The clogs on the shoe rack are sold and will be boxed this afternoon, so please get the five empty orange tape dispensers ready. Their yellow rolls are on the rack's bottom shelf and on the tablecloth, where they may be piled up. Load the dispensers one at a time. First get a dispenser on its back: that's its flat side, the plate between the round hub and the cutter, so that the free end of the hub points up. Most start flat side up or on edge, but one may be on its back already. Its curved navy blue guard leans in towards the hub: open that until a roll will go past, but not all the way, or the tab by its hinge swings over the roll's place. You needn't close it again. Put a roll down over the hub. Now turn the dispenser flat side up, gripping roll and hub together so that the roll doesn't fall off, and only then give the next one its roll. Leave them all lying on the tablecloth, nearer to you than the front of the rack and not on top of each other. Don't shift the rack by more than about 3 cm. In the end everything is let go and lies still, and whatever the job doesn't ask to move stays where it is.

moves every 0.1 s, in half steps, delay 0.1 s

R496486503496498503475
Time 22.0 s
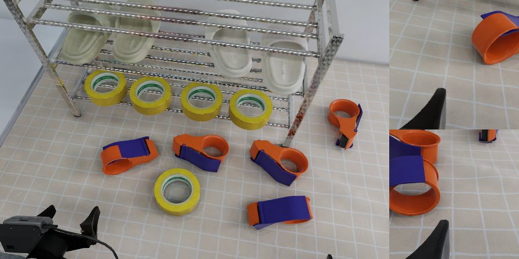C556 R584662279519539590598491483100 L436662307514541590598485491100

R493472506493496507475
R488444519487494515463
R481424528480494521474
R476408554474492524477
R471402575470492525488
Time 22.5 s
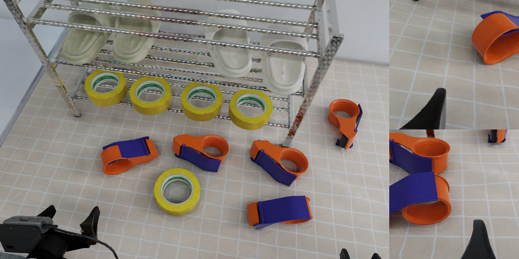C556 R582650283511549586599500487045 L436662307514541590598485491100

R461414598468494525495
R455428609466496525500
R451450616467500519500
R445466622468500515500
R435488622470502512500
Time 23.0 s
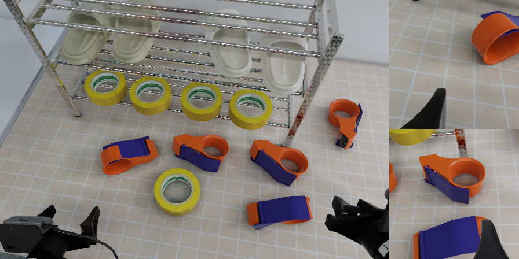C556 R572634306497568573598515489040 L436662307514541590598485491100

R431500620473502508500
R426518615475502505500
R421528610474504503500
R417540601476504503500
R414550595478504501500
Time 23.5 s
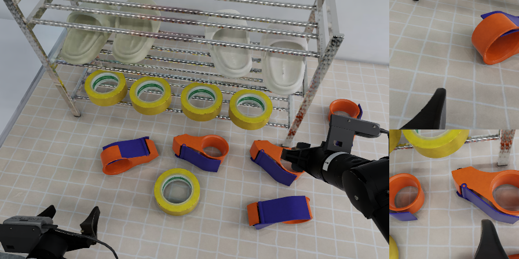C556 R555638331494581558597518485040 L436662307514541590598485491100

R411562586479506498500
R410570578481506498500
R412578567481506496500
R414582559483506495500
R427572544487506495500
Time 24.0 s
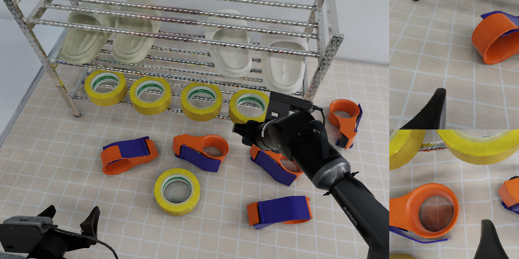C556 R538652346496588547597516480040 L436662307514541590598485491100

R441560531489504496500
R461542518493504495500
R474530513495502495500
R483520508
R487516507
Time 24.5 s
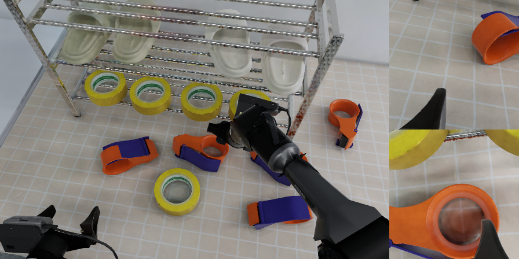C556 R526663352498591541596512477040 L436662307514541590598485491100

R495508503
R498504502
hold
hold
R500516502 L504498499496500493475
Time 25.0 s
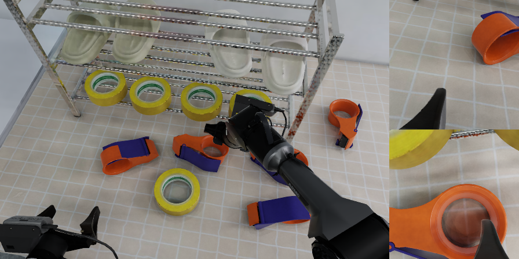C556 R526664352499591541596512477040 L436662307514541590598485491100

R499530504 L510496498491498488475
R497550507 L520492496484498473462
R494566511502498498500 L531486494478498464474
R492566512 L542480493469496451472
R492560512 L552476493464496444482
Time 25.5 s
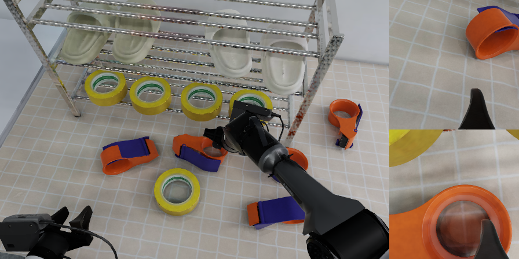C556 R526674353500592540597510476040 L439661306519548586595469496043

R494546509 L560472494461494439491
R493536507 L564470493461494439500
R495528505 L566466494459494439500
R497522505 L569464496457494441500
R496518503502498500460 L571460498457494441500
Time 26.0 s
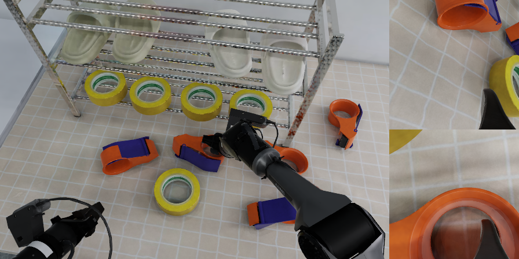C556 R525681355500591540597510476040 L451655305537558572575435514034

R496516503502498500460 L573456499455494442500
R498512502502498500476 L576452501455496442500
R500510500502498498490 L578448502455496442500
R500512500500498498490 L577444507453496442500
R500512498500500498490 L577442509454496444500
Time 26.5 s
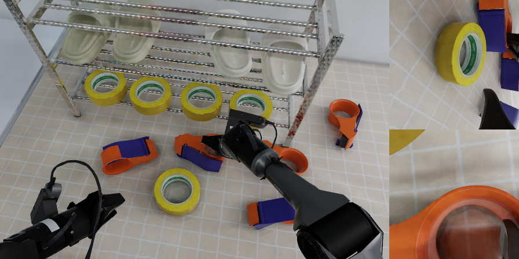C556 R525681355500591542597511477011 L465646305558559556545419539034

R498484500502500502490 L578438511452496445500
R496458503503500504490 L577434515452496445500
R494428493502500510490 L577432517452498445500
R494398483501502516490 L577428517452498445500
R488386460497506535490 L575426519450500447500
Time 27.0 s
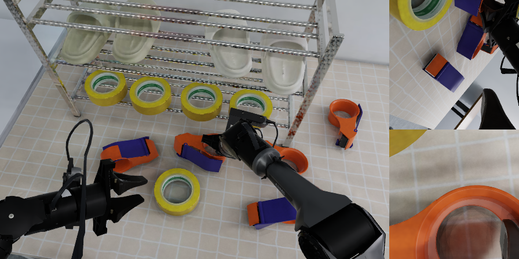C556 R524676353498592540596513476011 L479634309577550541513426566034

R484390440494508552490 L574424523450500447500
R485408428491512563490 L564434522456502454500
R484422424491514565490 L553442518463502461500
R481426428493516567490 L539456512473504469500
R478424431495516566490 L531464510479504476500
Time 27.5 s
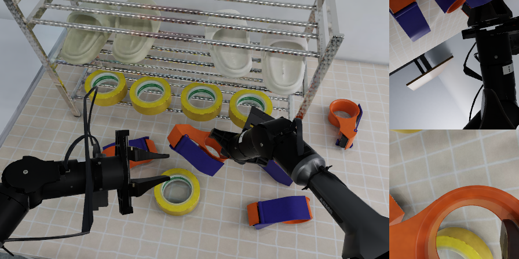C556 R521659338466588534582545464011 L490623315588536530493446584034

R478420433495516566490 L524472505486504482500
R480420435495516566490 L517476503489502486500
R482420432493516567490 L512484500492502491500
R482420430493516567490 L510488498494502493500
R482420432493516567490 L509490496497504495500
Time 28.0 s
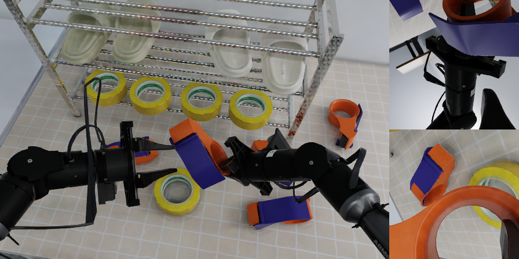C556 R517646321434568532550571451011 L492620316590532529490451587034

R484422432493516565490 L509492496497504495500
R486430444495514556490 L507492496497504495500
R490440453498512547490 L507492496497504496500
R493452467499508535490 L507492496
R497462474499504527490 L508492498
